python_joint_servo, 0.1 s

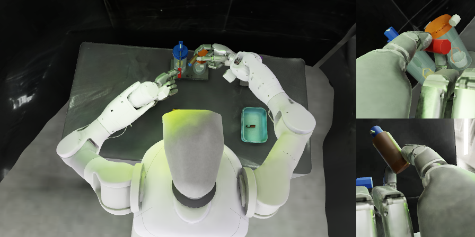R joints 76 -34 3 61 -15 28 3, 550 -20 269, -31 95 4, -77 -28 57, 21, tips -45 -80 197, -44 -109 197, -25 -78 96, -5 -81 91, 14 -87 82. L joints 43 -47 36 104 24 -41 -21, 507 53 198, 58 -81 11, -4 -17 -99, 12, tips -42 84 192, -43 105 193, -26 76 99, -5 79 94, 13 84 83. Camera -35 50 1285, 29 0 -96, 4 -100 1
right.servo_j([1.334, -0.585, 0.052, 1.062, -0.269, 0.497, 0.047])
right.gripper.move(0.021)
right.move_thumb(-0.045, -0.080, 0.197)
right.move_index(-0.044, -0.109, 0.197)
right.move_middle(-0.025, -0.078, 0.096)
right.move_ring(-0.005, -0.081, 0.091)
right.move_little(0.014, -0.087, 0.082)
left.servo_j([0.743, -0.822, 0.625, 1.814, 0.421, -0.712, -0.374])
left.gripper.move(0.012)
left.move_thumb(-0.042, 0.084, 0.192)
left.move_index(-0.043, 0.105, 0.193)
left.move_middle(-0.026, 0.076, 0.099)
left.move_ring(-0.005, 0.079, 0.094)
left.move_little(0.013, 0.084, 0.083)

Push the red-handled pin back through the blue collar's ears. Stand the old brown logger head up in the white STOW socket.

right.gripper.move(0.000)
right.move_thumb(-0.045, -0.079, 0.197)
left.servo_j([0.811, -0.804, 0.575, 1.751, 0.445, -0.687, -0.377])
left.gripper.move(0.000)
